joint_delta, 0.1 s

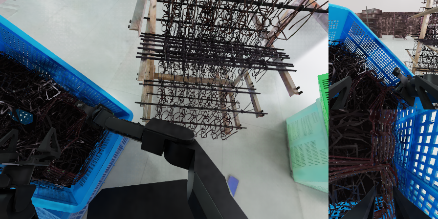R joints -55 -10 80 -56 -45 -11 39, 525 226 513, 51 52 -69, 80 -57 16, 27. L joints -8 -16 20 136 27 -3 -40, 361 297 733, 100 -4 2, -4 -100 1, 99. Camera 197 -37 1137, 46 -12 -88, -11 -99 8

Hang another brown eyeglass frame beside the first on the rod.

R501497504507503501499496
